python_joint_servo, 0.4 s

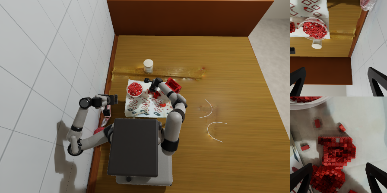R joints -40 15 -47 -72 -14 47 -59, 540 -60 63, 7 24 -97, 96 -30 -1, 78. L joints 52 77 111 -141 14 -68 -85, 281 258 352, 55 0 -83, -1 100 -1, 90. Camera -194 -30 1315, 46 3 -89, 3 -100 -2
right.servo_j([-0.702, 0.256, -0.825, -1.250, -0.248, 0.822, -1.031])
right.gripper.move(0.078)
left.servo_j([0.910, 1.348, 1.937, -2.454, 0.252, -1.190, -1.486])
left.gripper.move(0.090)

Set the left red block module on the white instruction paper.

right.servo_j([-0.686, 0.241, -0.814, -1.228, -0.257, 0.804, -1.018])
left.gripper.move(0.089)
